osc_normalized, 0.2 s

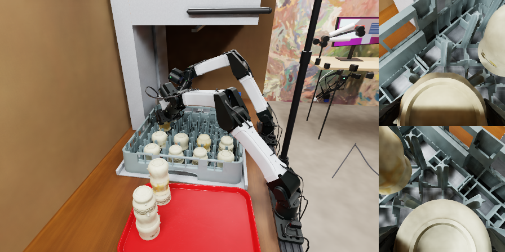R 518 -251 121, 44 44 -78, 72 -70 1, 73. L 520 -143 120, 50 -49 -72, -70 -72 0, 64. Camera 207 764 624, 17 -85 -49, -98 -19 -2

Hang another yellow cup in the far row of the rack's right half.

[0.001, 0.000, 0.006, -0.004, -0.002, -0.003, 0.33, 0.002, 0.004, 0.002, -0.009, -0.004, -0.011, 0.51]
